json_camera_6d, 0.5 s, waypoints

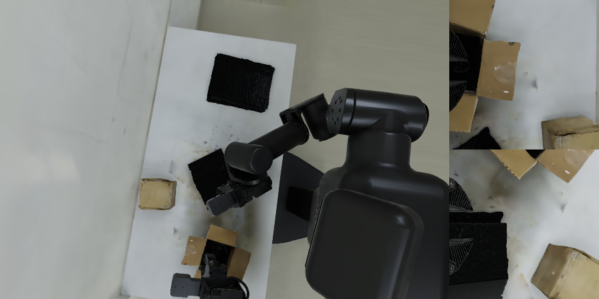R -6 175 948, -38 28 88, -44 -89 10, 30. L -62 381 873, -26 6 96, 15 -98 10, 22. Camera 1148, 0 -10 -99
{"right": {"position": [-0.006, 0.175, 0.948], "rotation": [-0.814, 0.354, -0.462, -0.442, -0.892, 0.096], "gripper": 0.030}, "left": {"position": [-0.062, 0.381, 0.873], "rotation": [-0.954, -0.172, -0.245, 0.151, -0.983, 0.099], "gripper": 0.022}}

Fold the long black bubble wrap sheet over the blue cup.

{"right": {"position": [-0.008, 0.172, 0.949], "rotation": [-0.817, 0.359, -0.452, -0.443, -0.892, 0.092], "gripper": 0.030}, "left": {"position": [-0.062, 0.381, 0.873], "rotation": [-0.957, -0.168, -0.237, 0.149, -0.984, 0.095], "gripper": 0.023}}
